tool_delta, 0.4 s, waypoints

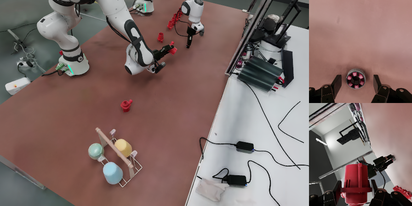R 151 684 982, 78 0 62, -30 88 38, 59. L 342 836 1267, 0 100 0, -16 0 -99, 58. Camera 859, 5 80 60, 100 -6 0

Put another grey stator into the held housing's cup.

R475499556516478444460 L499498499500499500501
